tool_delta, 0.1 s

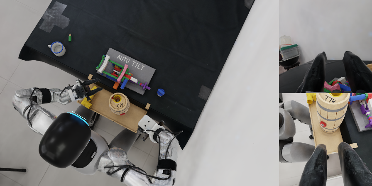R 16 1069 76, -54 72 44, 63 0 78, 17. L -164 1037 230, 88 -40 24, 36 25 -90, 25. Camera 1220, 0 98 19, 100 0 0

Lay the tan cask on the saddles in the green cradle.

R498501498499499501501 L503508499483508505501
